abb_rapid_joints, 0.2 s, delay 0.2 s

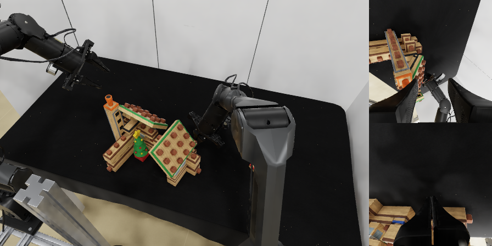R joints 25 125 -82 24 54 36, 340 -77 44, -15 31 -94, -46 -86 -22, 0. L joints 4 78 -63 -41 63 -57, 315 211 264, 34 -55 -76, 89 -7 45, 46. Camera -133 -193 736, 60 20 -77, 32 -95 0
T_ROB_R: MoveAbsJ [25.3,125.1,-81.8,23.7,54.4,35.6], vmax, fine, tool0;
T_ROB_R: g_MoveTo 0.0;
T_ROB_L: MoveAbsJ [4.4,77.9,-62.7,-41.2,63.5,-57.4], vmax, fine, tool0;
T_ROB_L: g_MoveTo 45.7;

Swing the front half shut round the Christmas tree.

T_ROB_L: MoveAbsJ [9.3,88.8,-62.5,-40.6,69.5,-54.7], vmax, fine, tool0;
T_ROB_L: g_MoveTo 45.9;
